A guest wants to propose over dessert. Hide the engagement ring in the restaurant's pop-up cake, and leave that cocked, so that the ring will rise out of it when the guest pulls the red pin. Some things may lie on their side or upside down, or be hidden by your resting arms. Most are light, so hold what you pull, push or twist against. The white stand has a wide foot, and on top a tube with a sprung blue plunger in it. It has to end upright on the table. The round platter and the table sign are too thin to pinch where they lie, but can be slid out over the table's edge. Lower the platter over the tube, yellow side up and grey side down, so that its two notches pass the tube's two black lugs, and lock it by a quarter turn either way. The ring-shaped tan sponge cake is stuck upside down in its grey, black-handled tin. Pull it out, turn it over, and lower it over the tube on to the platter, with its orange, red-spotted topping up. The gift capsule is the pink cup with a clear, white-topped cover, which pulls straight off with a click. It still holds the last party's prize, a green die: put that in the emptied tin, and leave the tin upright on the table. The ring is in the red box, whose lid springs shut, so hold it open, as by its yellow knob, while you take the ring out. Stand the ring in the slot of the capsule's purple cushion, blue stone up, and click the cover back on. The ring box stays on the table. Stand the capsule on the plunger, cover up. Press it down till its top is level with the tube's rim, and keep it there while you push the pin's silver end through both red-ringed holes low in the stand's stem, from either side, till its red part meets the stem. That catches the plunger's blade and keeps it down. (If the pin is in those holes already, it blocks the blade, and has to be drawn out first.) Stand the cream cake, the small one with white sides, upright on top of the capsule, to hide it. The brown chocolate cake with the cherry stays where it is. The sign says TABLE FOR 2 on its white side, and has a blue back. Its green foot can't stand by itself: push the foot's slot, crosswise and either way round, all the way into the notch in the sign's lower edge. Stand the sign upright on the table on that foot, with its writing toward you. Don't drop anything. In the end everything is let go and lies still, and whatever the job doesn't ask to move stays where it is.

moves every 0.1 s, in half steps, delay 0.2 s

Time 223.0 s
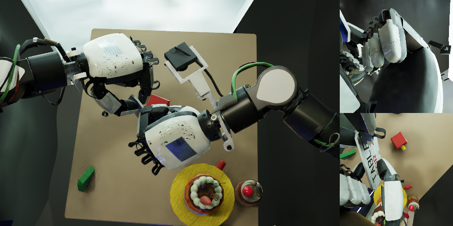C572 R498663300488599510577503564005 L493661309560544433578487561003

L497504500
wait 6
L500500500500500500532
L500500500500500500532
L500500500500500500524
L501500501500498500515
R496498498 L501500501500498500510
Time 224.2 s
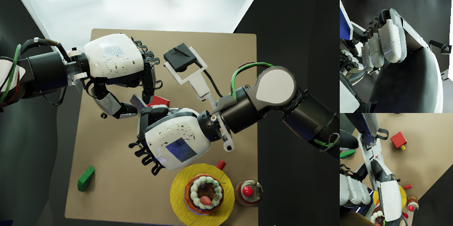C572 R499664301489599511577502564004 L492661309559544432579488561022

L500500500500500500507
L500498500500500500505
L500498500500500500505
L501498499500500500505
hold
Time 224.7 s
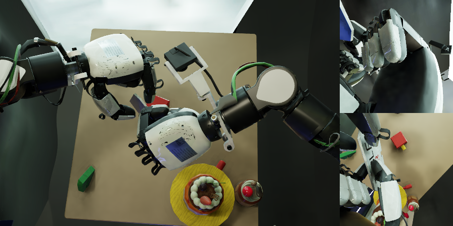C572 R499664301489599511577502563004 L492661309559545433579488561026

hold
L494478505
L485456511
L482440516
L481438521
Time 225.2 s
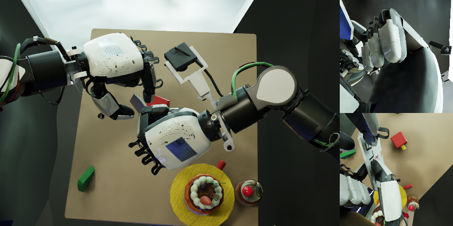C572 R499663301489599511577502563004 L491658309558544432579489560026

L471446507507504499500
L465456495511510500500
L453488470517522503500
L442516455525530507500
L434558441528536512500
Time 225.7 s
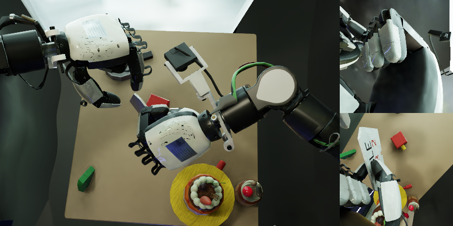C572 R499664301489599511577502563004 L485648309552550431584485553026

L433586431529540514500
L438606424528544518500
L439612426526544519500
L443610424525544518500
L445608423526546516500
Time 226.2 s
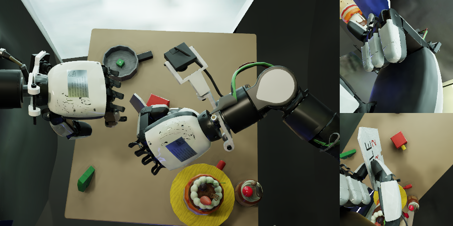C572 R499664301489599511577502563004 L471669295518578440598485510026

L443606422525544515500
L443604422522544515500
L450590429518536516500
L460574436512530516500
L477540461504516507500
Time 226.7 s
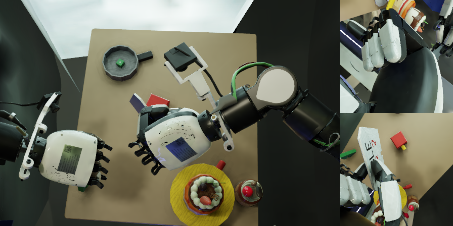C572 R499664301489599511577502563004 L460691281492591460596496473026

L489514480
L499502496
hold
hold
L500514503500500500506
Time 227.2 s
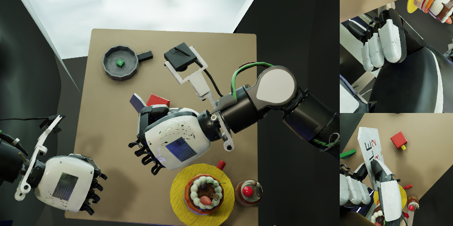C572 R499664301489599511577502563004 L458695276487592463594499466026

L501526507500498500506
L500534508500500503505
L501538507499500501505
L504538507499500501505
L501538507
L503524506
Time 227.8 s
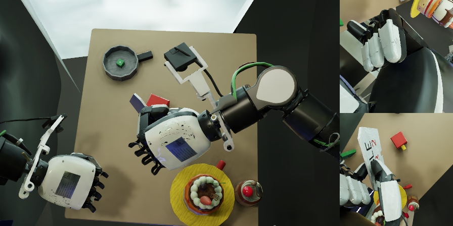C572 R499664301489599511577502563004 L458702279487592463594500467028

L501512501
L500504500
hold
hold
hold
